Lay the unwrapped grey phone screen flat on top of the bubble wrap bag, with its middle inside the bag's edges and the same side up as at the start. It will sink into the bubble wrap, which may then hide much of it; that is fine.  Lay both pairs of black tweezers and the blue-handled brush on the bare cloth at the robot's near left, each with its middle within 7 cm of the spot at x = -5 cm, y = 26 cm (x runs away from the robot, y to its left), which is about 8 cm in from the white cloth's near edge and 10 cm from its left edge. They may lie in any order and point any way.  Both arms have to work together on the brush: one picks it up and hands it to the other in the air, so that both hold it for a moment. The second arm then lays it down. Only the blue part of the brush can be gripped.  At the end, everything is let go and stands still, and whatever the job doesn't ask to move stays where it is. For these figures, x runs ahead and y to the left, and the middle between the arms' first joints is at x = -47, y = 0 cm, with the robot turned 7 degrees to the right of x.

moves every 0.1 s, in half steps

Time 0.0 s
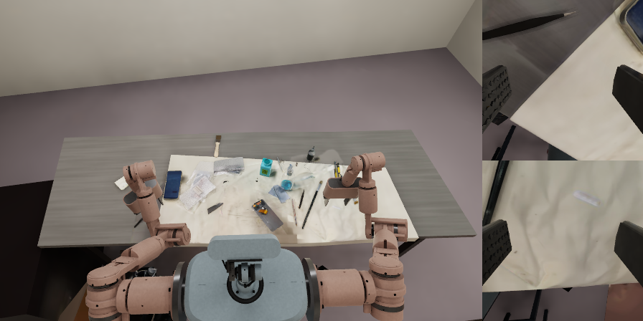C555 R603810402501600503600499501082e624777356 L395812399501600504574496567082e418779354

R508502509503498501460 L497500499500510500460
R515502521505494501460 L495504496497518499460
R538508543511488503483 L487504498495538499482
R555512560514484503500e561482481 L483504499495558499495
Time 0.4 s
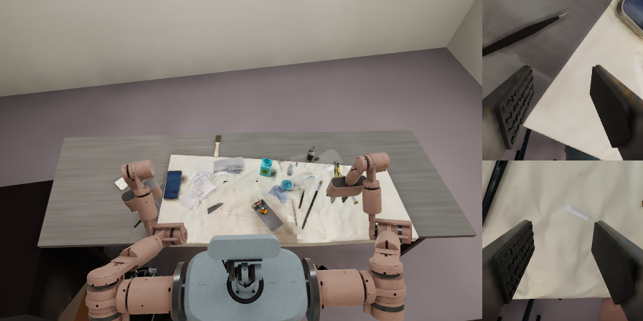C555 R608812408499600508600500507044e628776354 L394812400503600503587496549044e414779355

R575518576518482506500e573478477 L474504499494572501500
R586520588520478506500 L471506499492582502500
R584522585519482507500 L469504500490586503500
R577524577517484508500 L467504499490586503500
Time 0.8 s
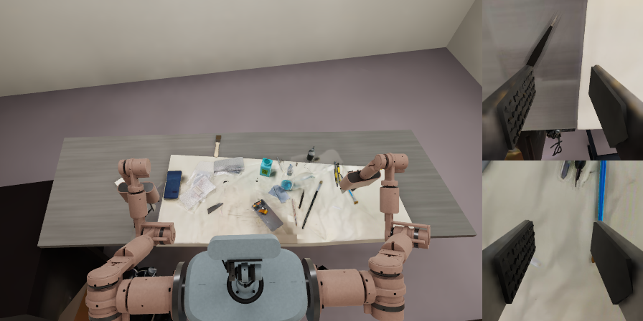C555 R624817424492598520597503524043e640773350 L389813401501600496599498489043e401779356

R556524557512490504500 L465508500493578504500
R539524542507496503500 L465512500494570506500
R519518524 L469518500496548505500
R507514512 L474522499498530504500
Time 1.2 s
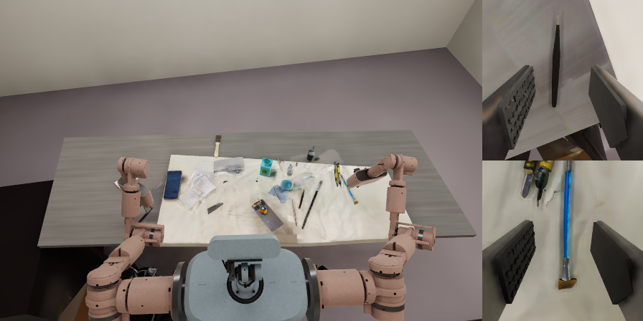C555 R632822431489597523596504526043e643772349 L383814402496600494585500448042e391779356

R500508507 L483522499498514501500
R499502505 L491522496
R498500504 L495516496
R498498504 L500510496
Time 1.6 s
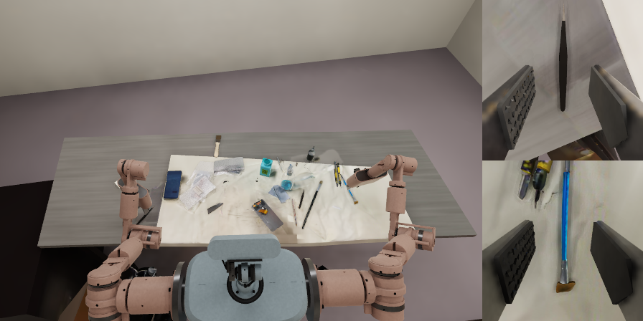C555 R633823431489597524596504526043e643772349 L381817402495600494583501444042e389780354

R498498504 L501506497
R498496504 L501504497
R498498504 L501504497
R498498504 L501504497
L501502497
L500502496
L500504496
L501504497
L501502497
L500502496
L500504496
L501504497
hold
R501506495 L500510496
R504512491 L499518494
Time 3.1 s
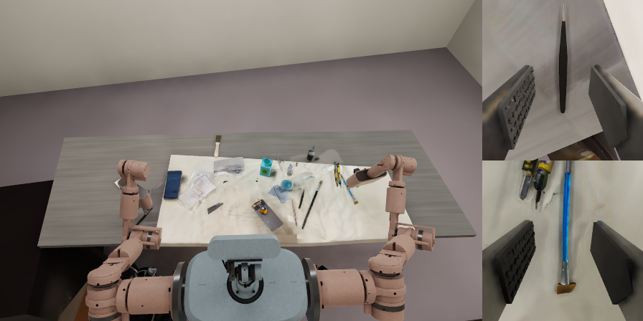C555 R632823432489597524596504527043e643772349 L381818402495600494583500444042e389780354

R505526485 L499534491
R504536484500504500500 L498544489498502501500
R505538485 L497546490
R504538491 L498544492
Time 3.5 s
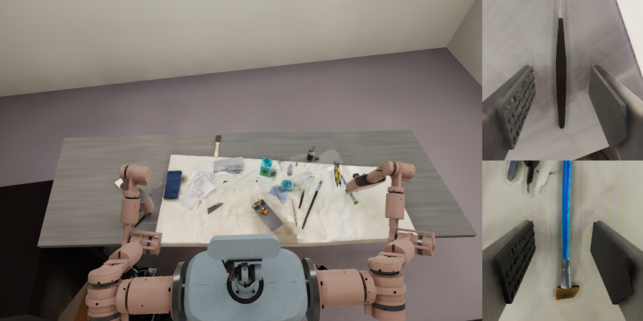C555 R633830429489597524597504526043e643776344 L381826401496600494582500443042e388784350

R501528495 L500532493
R501518497 L500520493
R500510500 L500512496
R500506500 L500508496
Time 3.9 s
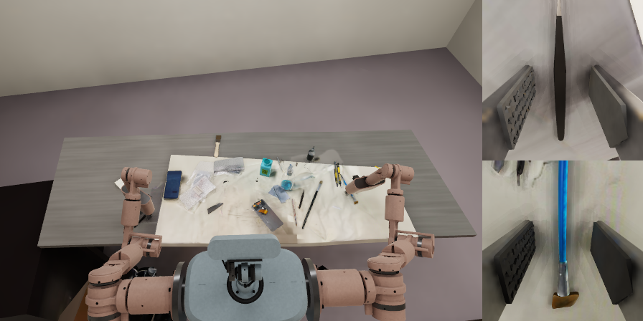C555 R633833428490596524597504525043e643777343 L381830401496600494582500443042e388786348

L500506496
L501504497
hold
L500502496
L500502496
L501504497
L501504497
L500504496
L498502497
L498502497
L501504497
L501504497
hold
R500500500500500500460 L501502497498500501460
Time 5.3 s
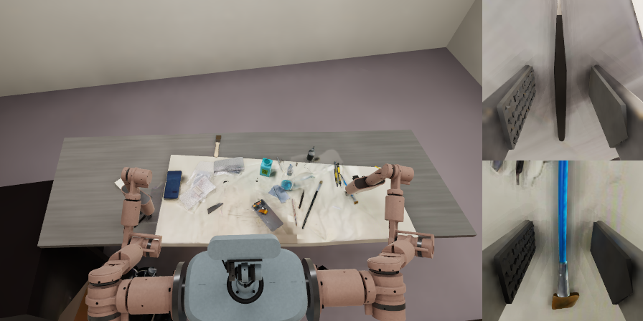C555 R633833428490597524597504525031e643777343 L381830401496600494582500443031e388786348

R500500500500500500460 L501502497498500501460
R500498500500500500481 L497502495498498501481
R500500500500500500495 L501500495500500500494
L502502496500500500493
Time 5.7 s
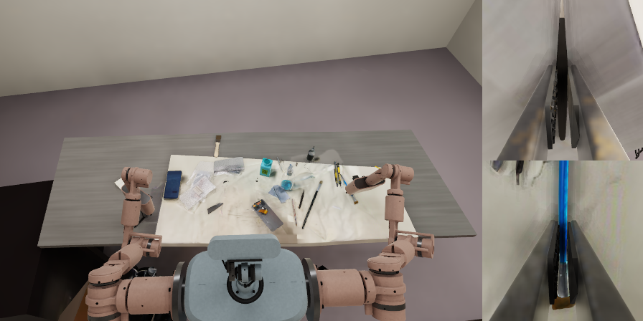C555 R633833428490597524597504525005e643777343 L381829401495600494582500443007e388786348

L500502496498500501493
hold
hold
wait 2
R501490497 L502492499
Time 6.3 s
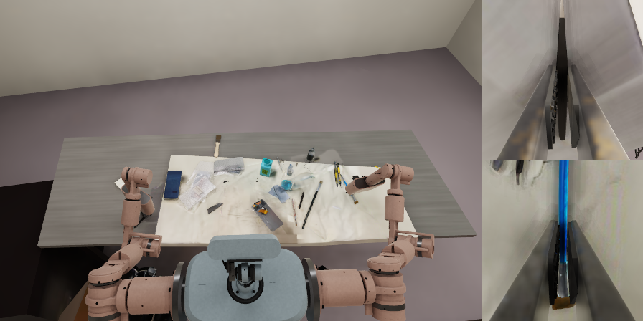C555 R633833428490597524597504525005e643777343 L381829400495600493582500443007e388785349

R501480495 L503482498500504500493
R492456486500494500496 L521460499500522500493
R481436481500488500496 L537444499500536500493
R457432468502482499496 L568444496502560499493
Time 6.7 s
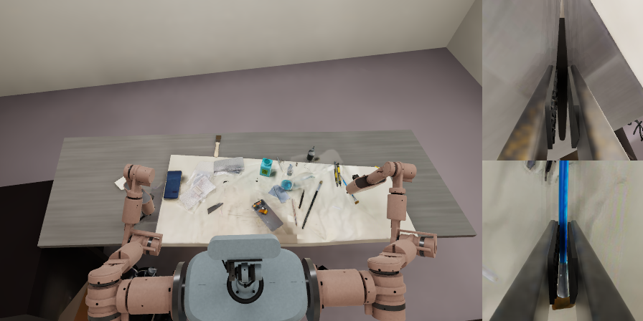C555 R630825424488597523595505532002e644776343 L386821399493599493569500428007e389783351

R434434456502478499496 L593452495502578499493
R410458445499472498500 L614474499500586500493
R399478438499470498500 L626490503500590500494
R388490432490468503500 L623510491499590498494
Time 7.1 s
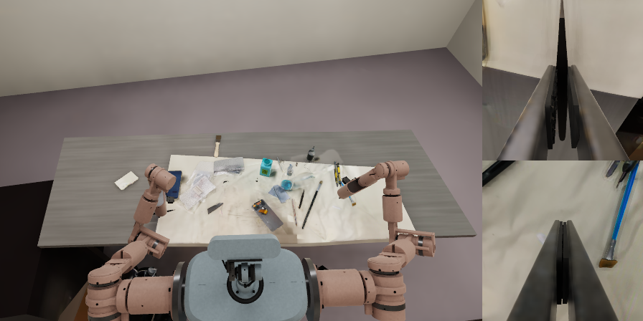C555 R612816413484597520587504549000e643776344 L408817398490599498513499401007e395782354

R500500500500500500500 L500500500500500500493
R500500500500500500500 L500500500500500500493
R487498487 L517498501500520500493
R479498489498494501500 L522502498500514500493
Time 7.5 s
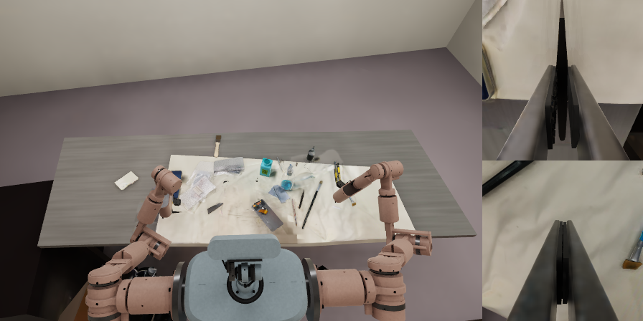C555 R608816410483597517585506553000e641777344 L413817398491600499503499400007e397782355

hold
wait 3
R510502508500504500540 L513500499500508500493
R519502516500508500540 L526498496502516499493
R542502535502518499523 L546510491502532499493
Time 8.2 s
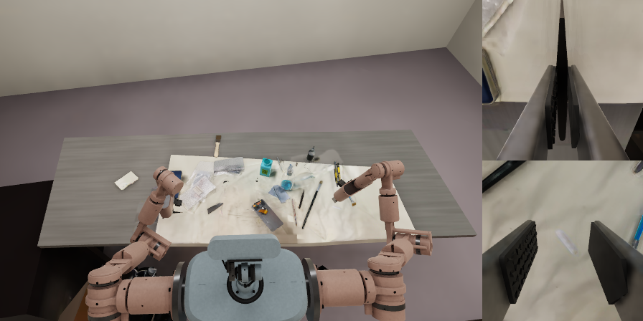C555 R611817413484597518587506549040e642777345 L415817398490599500495500400007e397783354

R560504552503526501500 L561524489500548500493
R572508564503528501500 L560542487500550500493e489510490
R577512568503528501500 L552554489501544497493e479514485
R560516552502520499500 L527548491500528500493
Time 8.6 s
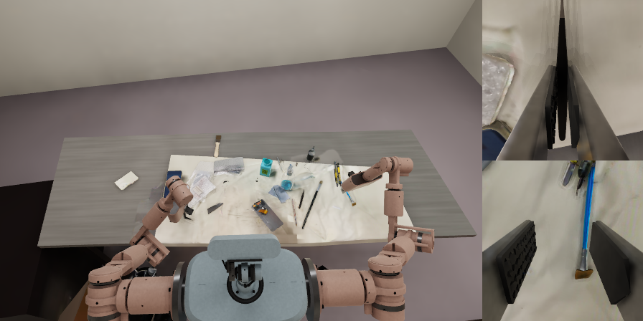C555 R625819426488597522595505531041e642774347 L427825396492600504463501407007e397785352

R542518538502514499500 L510538494500512500493
R521518520500506500500 L502522499
R509516506 L500510500
R501510502
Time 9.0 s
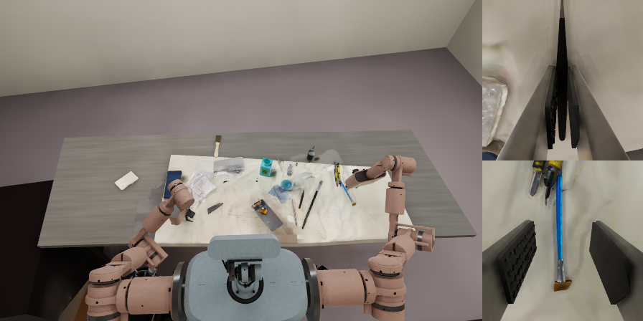C555 R630822430489597524596504526041e642773348 L428829395493600504460501408007e395786350

R500506500
hold
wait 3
R500506496 L500500500500500500525
R498514489 L500500500500500500525
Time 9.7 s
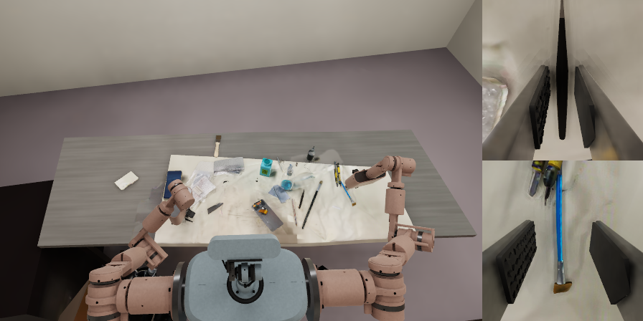C555 R630823429489597524596504527041e642774347 L428829395493600504460501408025e395786351

R499530482 L500494500500500500513
R499540479500498500500 L500486500
R499544482 L500474500
R501542486 L500464500
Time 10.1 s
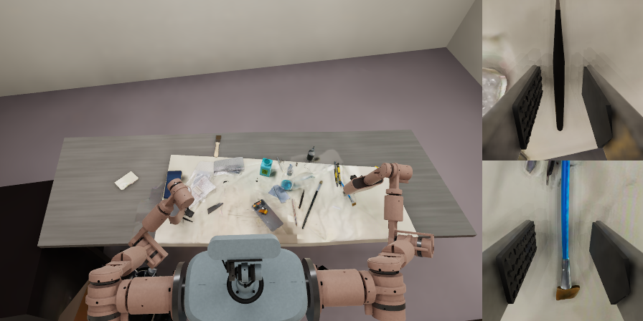C555 R629831426489597523596505528041e643778343 L427827395491600504460500408031e395785351

R499530491 L500470500
R500520496 L501478502
R499512498 L501490502
R500506500 L500496500e489490509
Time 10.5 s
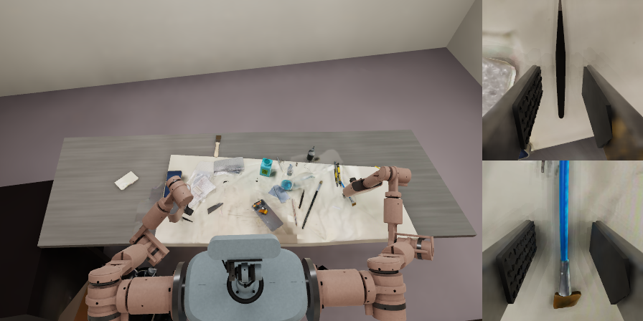C555 R630834425489597524596504528041e643779341 L428823395492600504460500408031e396784353

Le488492507
hold
hold
hold
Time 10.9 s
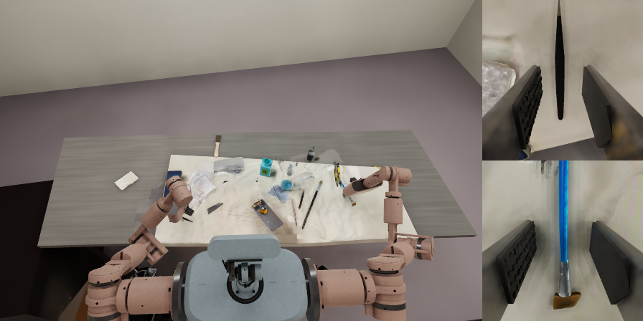C555 R630834426489596524596504528041e643779341 L428823395492600503460500409031e395783354

R500500500500498500460
R499502498500498500460
R500502500500500500482
R500500500500500500495
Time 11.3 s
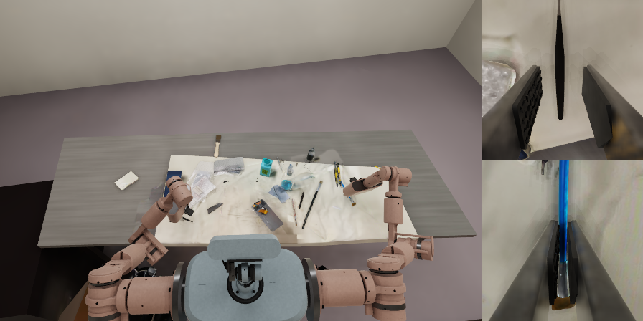C555 R630834426488596524596505528005e643779341 L428823395492600503460500409031e395783354

R500498500500500500495
R500500500500500500495
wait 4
R502498496 L501500502500500500508
R504498491 L500500500500500500508
R511500479
R516500469
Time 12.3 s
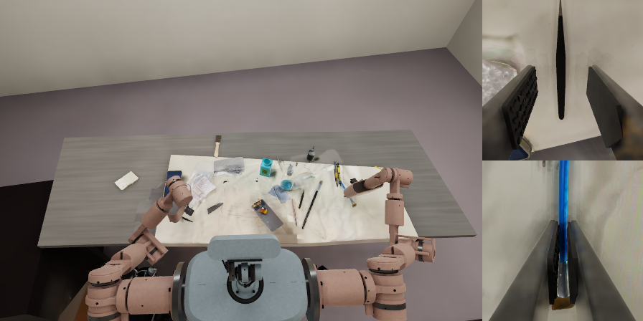C555 R630834423488596524596505529005e644780339 L428822395492600504460500409039e395783354

R522494459
R523490453 Le488492507
R509468457500498500495 L503492501e488486512
R497450460500494500495 L504482502
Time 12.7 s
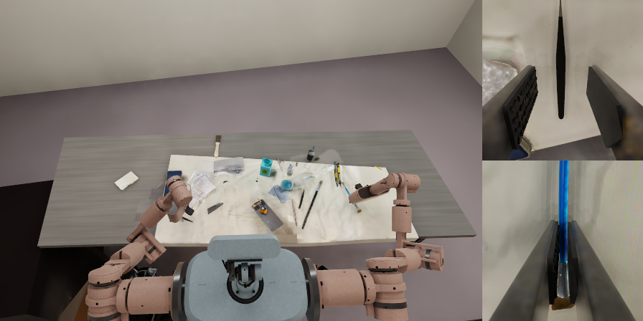C555 R633829414488596523595505530005e649780333 L428822395492600504460500408039e395781355

R467436469501486497495 L529468506495496491500
R441430473501480497495 L552458508491492482500
R411446472495472503495 L584450515488486470500
R392464472487468506495 L606448517488480461500e539470525
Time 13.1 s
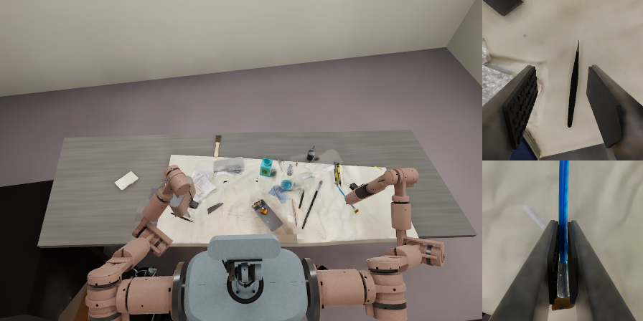C555 R622818409485597520591505542005e649777336 L437815397503600498466499406039e400778359

R377480472484466508495 L622446519486478454500e536472520
R370488471484466505495 L625446520488480453500
R368494472488468503495 L620452520490480457500
R366492476489468502495 L612458518492482460500
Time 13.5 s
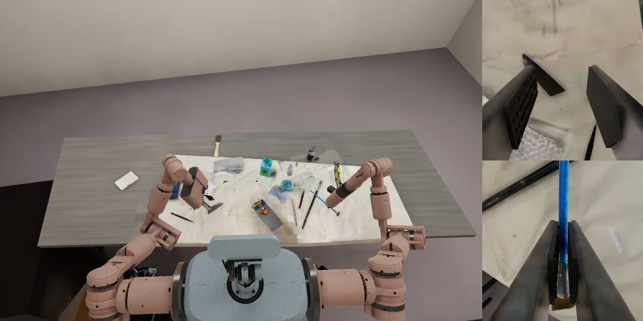C555 R594816401479598503576515563005e635777349 L464804402539592493483500401039e408774361

R366494483495470499495 L584476512495488473500e509500499
R365494491501470497495 L561490507499492482500e491500501
R364496496506472499495e423496535 L528500504500498493500
R365496501512474500495e424496530 L508504502
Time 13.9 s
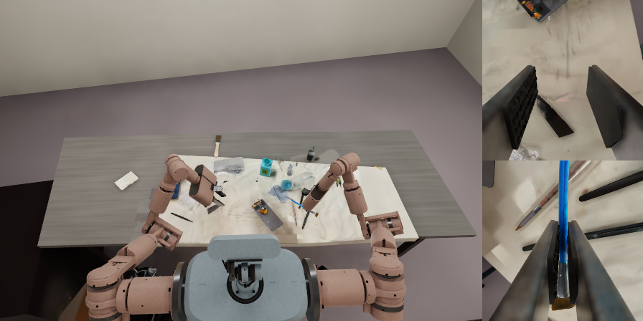C555 R567816399480598500562513577005e618777357 L476801403550587494488501401039e409774361

R364496503517472501495
R364498503518474503495 Le473492509
R363498502516474504495 Le467490511
R363498499516474504495 L497502502
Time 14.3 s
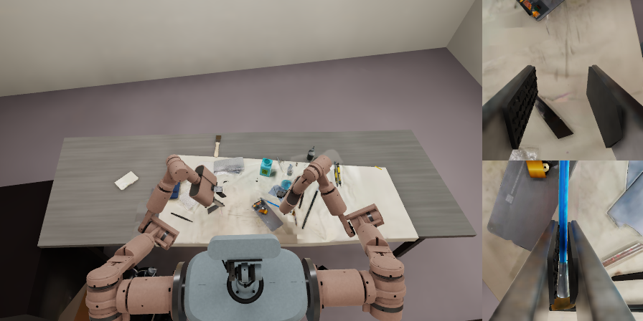C555 R540816400478597508547504588005e602777360 L476801403550587494487500401039e406773362

R363496499509472504496
R363496499503470501496
R365496501500472500496 Le483492506
R365496501501472502496 Le478492506
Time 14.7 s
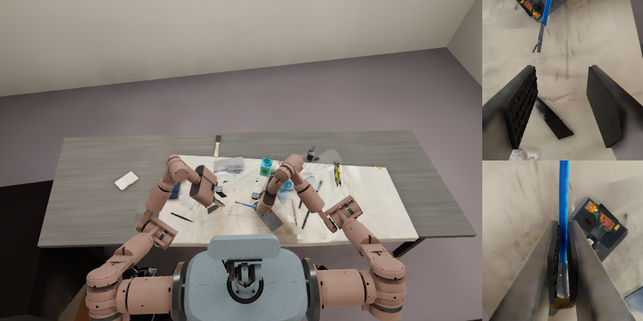C555 R512816400475597505527502596005e583772363 L476801403550587494487500401039e404773363

R378494499501476502496
R391494498502478499496
R426496498502484499496
R452496499500490500496
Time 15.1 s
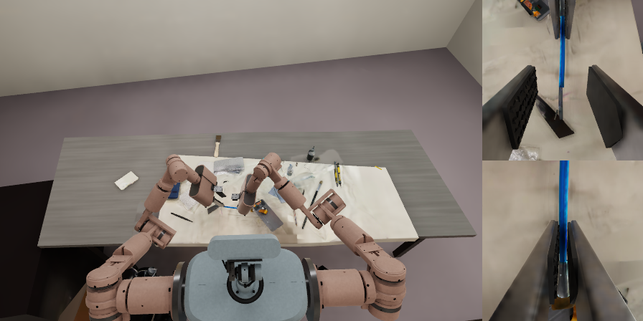C555 R494815400474596503514501599005e569765364 L476801403550587494487500401039e403772363

R481498500e492482507 Le486494504
R493498500e504490507 Le486494504
hold
hold
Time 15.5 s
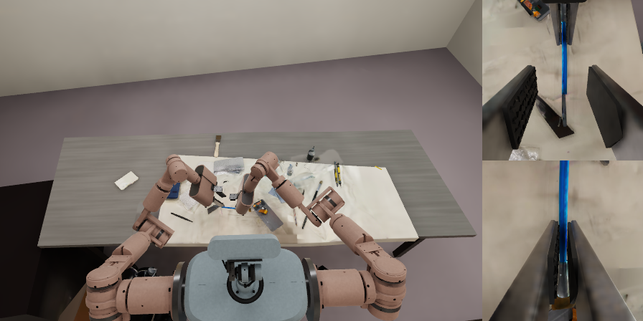C555 R492815400474597502512501599005e568762365 L476801403550587494487500401039e401771364

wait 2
L501510497
L502520496
L505538497
L507554496
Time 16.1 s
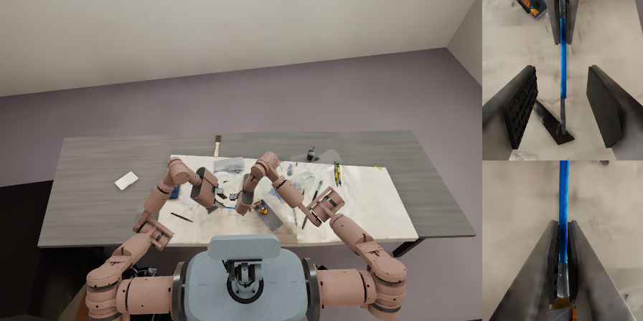C555 R492815400474597502512501599005e568762365 L477806403550586494487500401039e401774362

L509554495
L509548495
L507530496
L503518498
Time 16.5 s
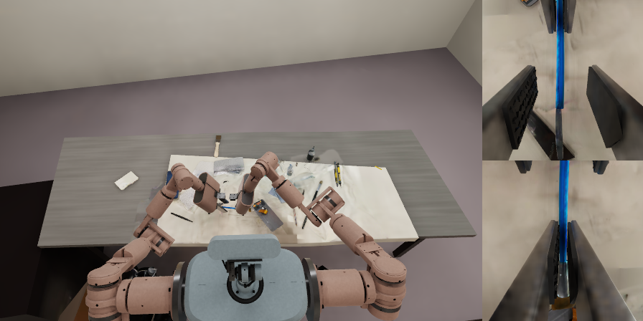C555 R492815400474597502512501599005e568762365 L478814402550586494488500401039e401778359

L502508499e489498502
Le489496505
hold
hold
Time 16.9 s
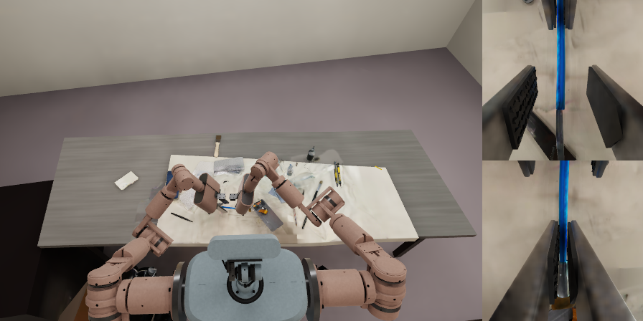C555 R492815400474597502512501599005e568762365 L478816402550587494487500401039e400778359

hold
L500498500500500500461
L500500500500500500461
L500500500500500500485
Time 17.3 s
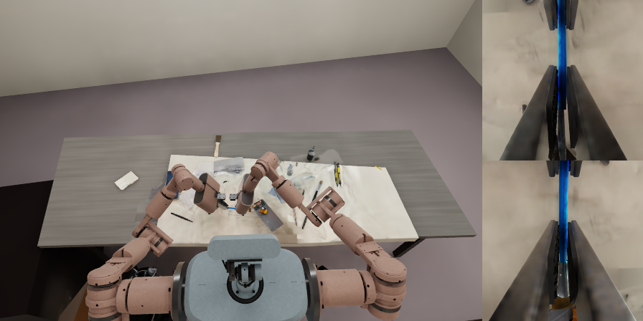C555 R492815400474597502512501599005e568762365 L478815402550587494487500401006e400778359

L500500500500500500495
L500500500500500500495
L500500500500500500495
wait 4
R500500500500500500540
R500500500500500500540
R500500500500500500540
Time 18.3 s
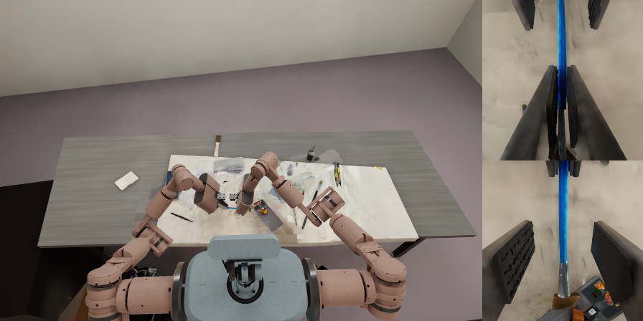C555 R492815400474597502512502599050e568762365 L478815402550587494487500401006e400778359

R500500500500500500538
R500500500500500500525
R500500500500500500506
hold
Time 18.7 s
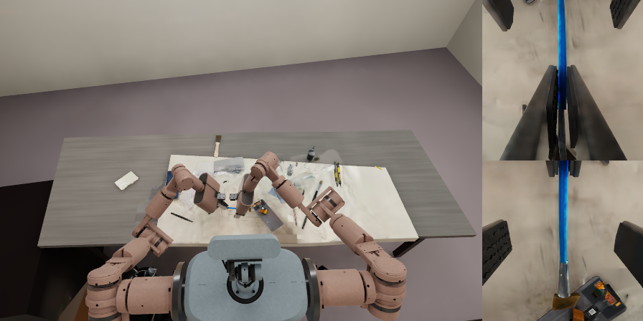C555 R492815400474597502512502599081e568762365 L478815402550587494487500401006e400778359

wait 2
R511494498 L488500500
R521486499 L475500501
R546480495500512500500 L442502498498502501495
R568476489500524500500 L414502494498506501495
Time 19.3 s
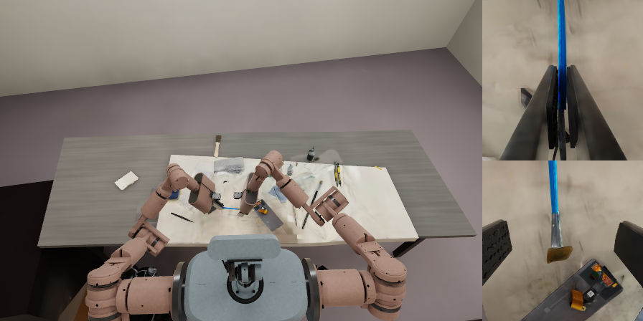C555 R498811400475597504519500598081e573764366 L471815402549587493486500401006e394778358

R595488482501546502500 L384502486500510500495
R610502473499568503500e581560479 L367502478500514500495
R616520467498576501500e578566467 L358504474498516501495
R612526465498578501500 L357504472498516501495
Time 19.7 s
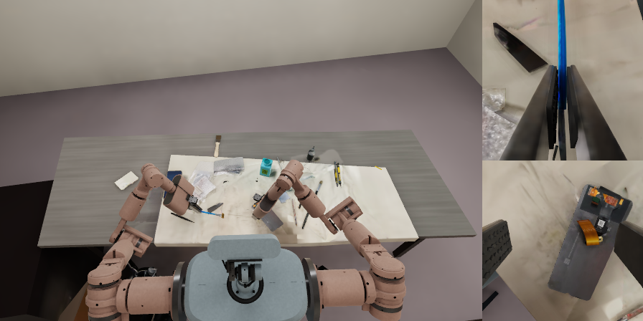C555 R516811395477596514558502582081e586774362 L448815398549586488476500403006e378777354

R591530468498560501500 L361512472498516501495e426498463
R570532476498540501500 L367520473500516500495e435498462
R541528487500520500500 L393538478500514500495
R519526493e534506494 L411554481498512501495
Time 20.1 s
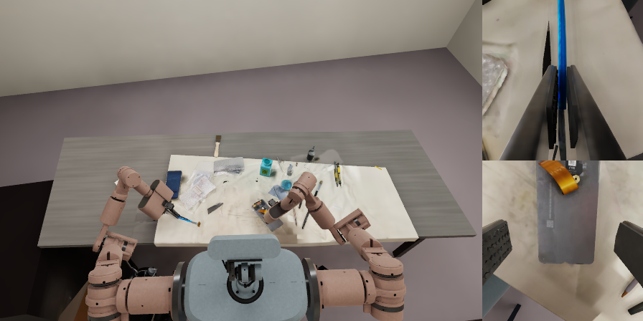C555 R531817390482596520582503558081e594783355 L420821392547587482462501408006e364777347

R507516496e528496504 L448552487497506502495
R505510497 L473542493
L491526496
L499512498
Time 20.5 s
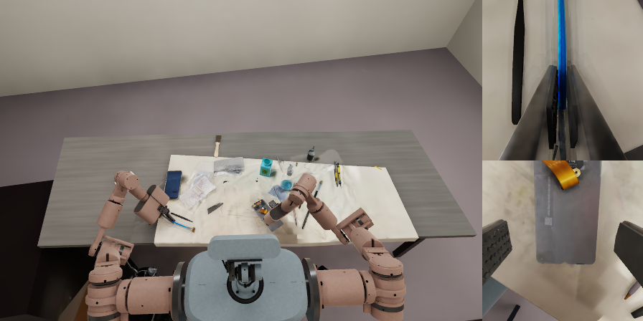C555 R532819390482596520581503558081e597783355 L415828391546586480460500408006e361778343

Re511492507
Re511492507
hold
hold
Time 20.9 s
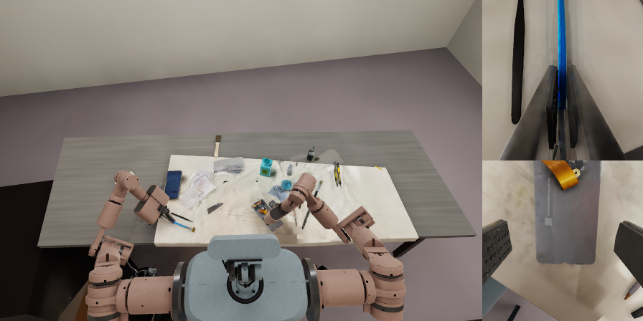C555 R532819390482596520581503558081e599782356 L415828391546586480460500408006e361778343

hold
R499508503 L500500500500502500527
R500514504 L500500500500502500527
R502528503 L500494500500500500512
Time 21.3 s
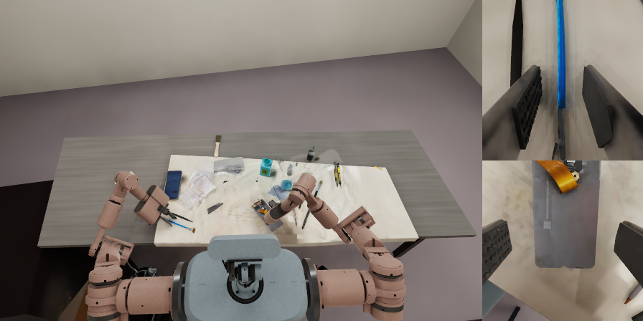C555 R532820391482596520581503558081e599782356 L415828390546586479460499408032e361778343

R502536503 L499486498
R503540501e525504494 L500474500
R503538501e526500496 L498464501
R503528501 L498470501
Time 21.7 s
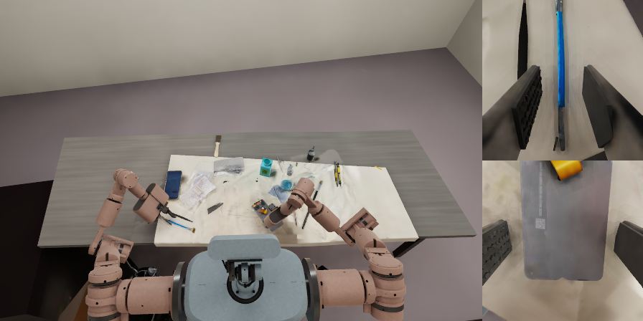C555 R532828391482596520581503558081e603784353 L415823390546587479460499409032e361777345

R500516500 L500478500
R500508500 L500490500
R502504499e511490507 L500496500
Re511490510
